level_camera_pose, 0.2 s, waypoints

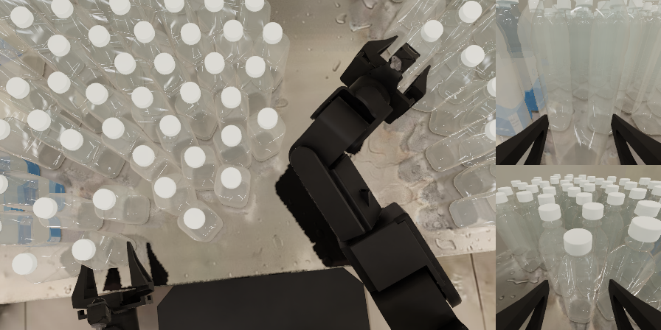R 240 709 283, 67 27 69, 71 2 -70, 62. L -220 797 -10, -22 7 97, 98 0 22, 65. Camera 872, 0 99 16, 100 0 0
R560677321567527569571502430062 L445699248478507597598500522065

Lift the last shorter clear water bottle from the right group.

R565681326567525570572499431062 L447700241478509597598500522065
